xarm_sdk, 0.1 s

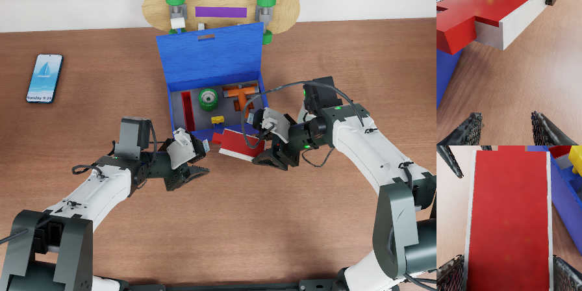R 319 -74 110, 4 74 -67, 96 -21 -17, 57. L 296 60 89, 18 -80 -57, -96 -27 7, 38. Camera 23 20 891, 37 0 -93, -3 -100 -1
right.set_servo_cartesian([319.4, -73.7, 109.7, -165.7, -46.1, 67.2])
right.set_gripper_position(531)
left.set_servo_cartesian([296.0, 60.1, 88.8, 172.8, -54.9, -68.7])
left.set_gripper_position(357)

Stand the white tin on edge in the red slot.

right.set_servo_cartesian([323.6, -64.9, 143.8, -148.6, -51.6, 44.3])
right.set_gripper_position(153)
left.set_servo_cartesian([296.4, 60.9, 89.8, 173.2, -55.2, -69.2])
left.set_gripper_position(352)
